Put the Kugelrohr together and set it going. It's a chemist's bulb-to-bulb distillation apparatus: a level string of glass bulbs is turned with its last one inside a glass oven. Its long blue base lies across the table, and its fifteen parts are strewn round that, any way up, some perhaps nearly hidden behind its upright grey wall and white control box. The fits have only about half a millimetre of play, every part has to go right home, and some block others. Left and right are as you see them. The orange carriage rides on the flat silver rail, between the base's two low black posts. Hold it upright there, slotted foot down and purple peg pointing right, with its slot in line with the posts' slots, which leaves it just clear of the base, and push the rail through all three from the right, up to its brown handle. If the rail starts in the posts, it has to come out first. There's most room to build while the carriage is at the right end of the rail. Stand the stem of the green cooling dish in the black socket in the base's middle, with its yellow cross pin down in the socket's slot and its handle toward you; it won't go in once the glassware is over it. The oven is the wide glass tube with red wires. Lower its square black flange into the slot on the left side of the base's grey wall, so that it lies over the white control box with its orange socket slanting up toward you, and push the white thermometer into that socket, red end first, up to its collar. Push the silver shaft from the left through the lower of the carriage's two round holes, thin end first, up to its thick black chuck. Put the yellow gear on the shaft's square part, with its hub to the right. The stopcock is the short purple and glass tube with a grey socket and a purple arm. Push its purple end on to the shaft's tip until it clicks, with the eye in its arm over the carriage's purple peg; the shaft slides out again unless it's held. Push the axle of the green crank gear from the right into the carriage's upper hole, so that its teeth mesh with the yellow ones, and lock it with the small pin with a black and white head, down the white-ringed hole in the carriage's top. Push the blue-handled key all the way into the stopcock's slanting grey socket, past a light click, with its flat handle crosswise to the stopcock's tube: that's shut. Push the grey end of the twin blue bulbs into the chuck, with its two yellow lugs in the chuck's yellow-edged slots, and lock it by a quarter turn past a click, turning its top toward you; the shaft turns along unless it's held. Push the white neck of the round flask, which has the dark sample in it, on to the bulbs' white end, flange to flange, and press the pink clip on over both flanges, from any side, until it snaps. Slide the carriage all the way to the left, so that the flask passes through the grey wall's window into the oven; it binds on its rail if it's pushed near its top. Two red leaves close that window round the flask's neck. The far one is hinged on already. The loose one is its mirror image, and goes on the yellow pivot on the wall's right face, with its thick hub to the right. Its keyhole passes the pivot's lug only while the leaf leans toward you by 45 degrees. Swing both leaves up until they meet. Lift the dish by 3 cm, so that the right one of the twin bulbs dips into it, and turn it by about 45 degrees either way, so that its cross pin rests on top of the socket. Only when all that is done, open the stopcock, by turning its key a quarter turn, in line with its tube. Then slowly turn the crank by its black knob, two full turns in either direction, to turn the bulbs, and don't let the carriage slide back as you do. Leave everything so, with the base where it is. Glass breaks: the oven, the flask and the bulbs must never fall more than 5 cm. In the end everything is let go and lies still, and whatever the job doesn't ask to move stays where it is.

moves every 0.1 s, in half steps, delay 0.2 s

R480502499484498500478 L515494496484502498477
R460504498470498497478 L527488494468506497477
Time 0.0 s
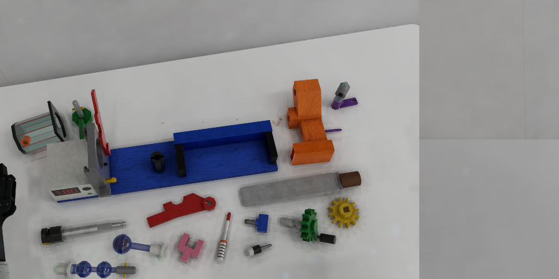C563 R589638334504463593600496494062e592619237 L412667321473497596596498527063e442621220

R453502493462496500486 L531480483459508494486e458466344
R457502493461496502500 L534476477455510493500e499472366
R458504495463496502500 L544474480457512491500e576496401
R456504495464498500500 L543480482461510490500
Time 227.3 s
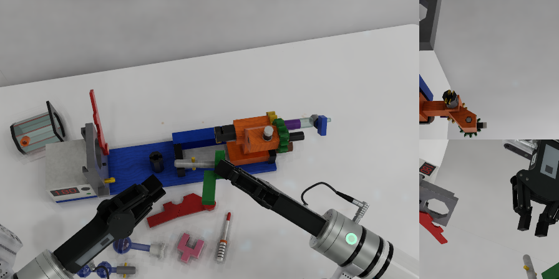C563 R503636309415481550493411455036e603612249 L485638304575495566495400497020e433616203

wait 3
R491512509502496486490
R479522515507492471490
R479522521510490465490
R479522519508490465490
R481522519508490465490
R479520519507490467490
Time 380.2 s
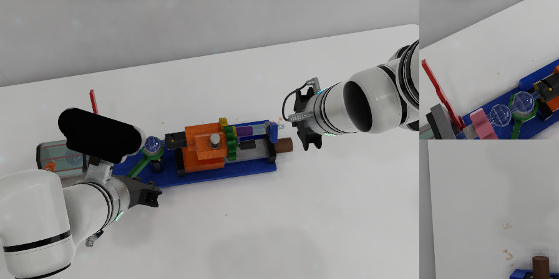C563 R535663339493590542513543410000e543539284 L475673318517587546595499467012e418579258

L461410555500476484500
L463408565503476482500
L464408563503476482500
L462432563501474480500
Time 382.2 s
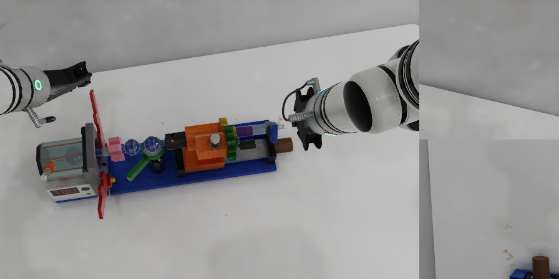C563 R535663339493590542513543410000e543539284 L451661359524577559586455524000e420580260

L510508512
L510508512
L508508511
L507504507
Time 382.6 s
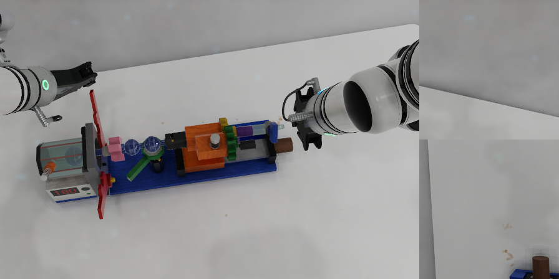C563 R535663339493590542513543410000e543539284 L452664361524577559586455524000e423582262

L508500503
L506498503
L504496503
L504496503
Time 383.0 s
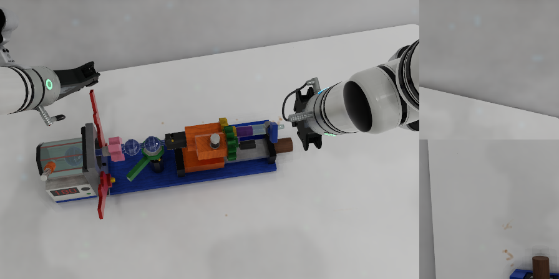C563 R535663339493590542513543410000e543539284 L453665362524577559586455524000e425583263

L504496503
L504498503
hold
hold
hold
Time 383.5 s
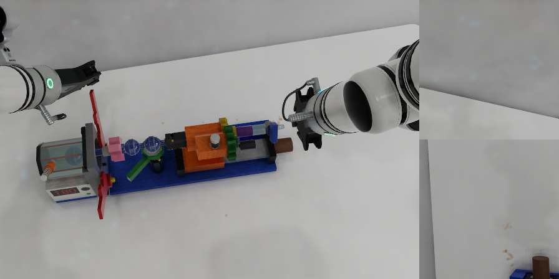C563 R535663339493590542513543410000e543539284 L453665362524577559586455524000e425583263

hold
L500500488
L499500478498498500500
L497494469
L495482467
L498480463
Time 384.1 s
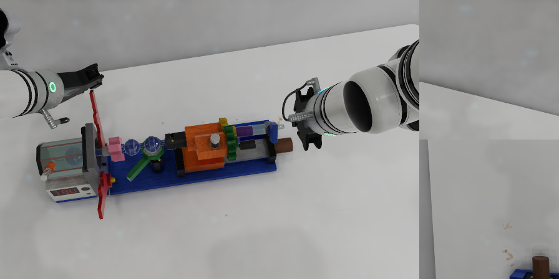C563 R535663339493590542513543410000e543539284 L455664360525577559585454525000e422582261

L494484463
L496488463
L496492463
L494498475
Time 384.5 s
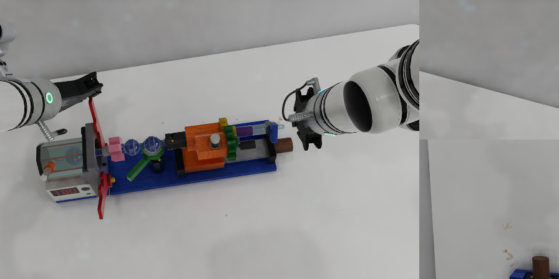C563 R535663339493590542513543410000e543539284 L456660353525577559585454525000e416578257

L493502479
L495500477
L498502475
L495502483
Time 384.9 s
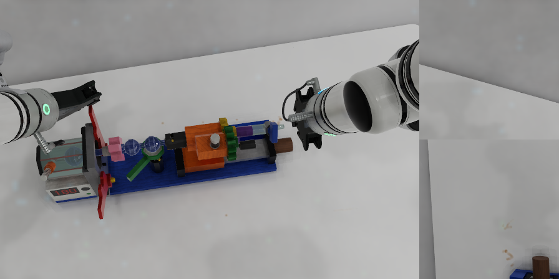C563 R535663339493590542513543410000e543539284 L456659349524577559585454524000e413576255

L496502485
L496502485
L496504487
L496506489
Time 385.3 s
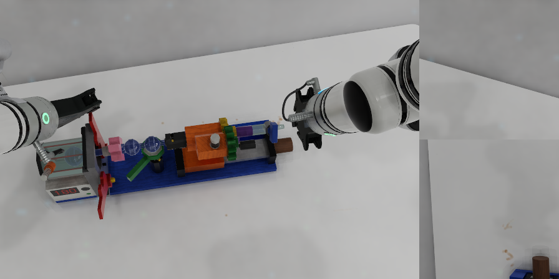C563 R535663339493590542513543410000e543539284 L456658345524577559586454524000e411576252

L498506490
L497506491
L497504495
L497504495
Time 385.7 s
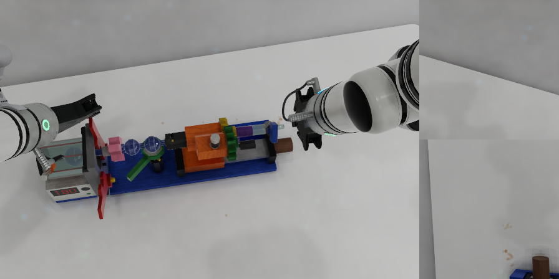C563 R535663339493590542513543410000e543539284 L456659344524577559586454524000e411576251

L497504495
L497504495
L497504495
L497504495
L497504495
L499504496
L498504498
L498504498
L498502498
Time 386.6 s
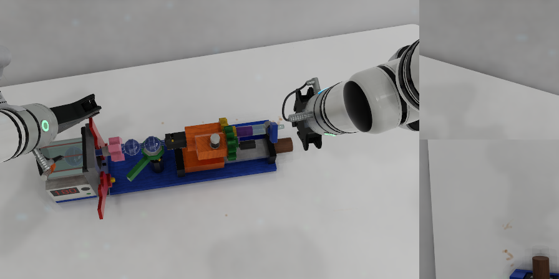C563 R535663339493590542513543410000e543539284 L456659343524577559586454524000e410576251

L493482493
L488464488
L485464465496504497500
L490468448493510495500
L487474453493508495500
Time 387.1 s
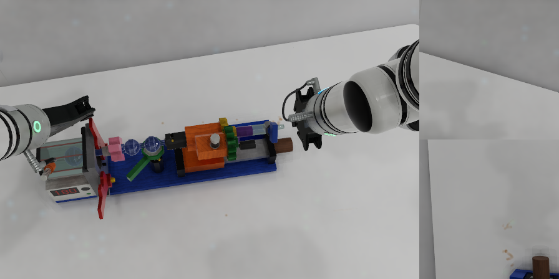C563 R535663339493590542513543410000e543539284 L455656340524578557586455525000e408573249

L491488454491506493500
L496502445487510490500
L497508439485510490500
L501510443483504491500
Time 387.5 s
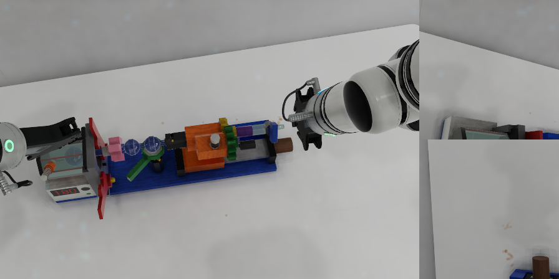C563 R535663339493590542513543410000e543539284 L453654327532582548586454521000e404567243

L507516442483502491500
L511516445485502492500
L513520445483500491500
L516522448483498491500
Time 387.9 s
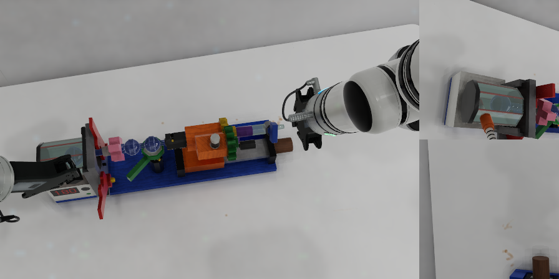C563 R535663339493590542513543410000e543539284 L454658313539585535584452524000e402567238

L518524450483498491500
L521528459485498492500
L520530473491498495500
L521526485495500495500
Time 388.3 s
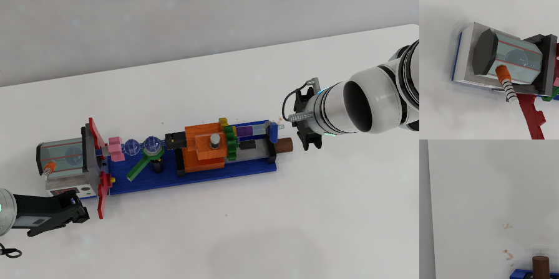C563 R535663339493590542513543410000e543539284 L457664300544587523581451532000e402570236

L515518492496500497500
L514516502
L513514510
L512510516
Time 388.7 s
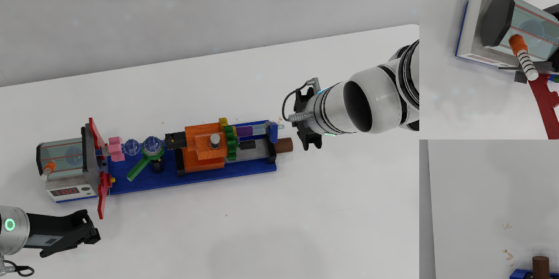C563 R535663339493590542513543410000e543539284 L460670295546587518580451535000e402573237

L509508518
L508510515
L510510516
L510508516
